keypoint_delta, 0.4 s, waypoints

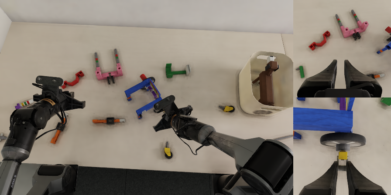R 89 824 251, -16 88 44, 86 -9 50, 14. L -266 677 280, 9 78 62, 99 0 -15, 12. Camera 878, 0 93 37, 100 0 0

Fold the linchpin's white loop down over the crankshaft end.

R500514502507501500500502495 L500500500504500500495500501
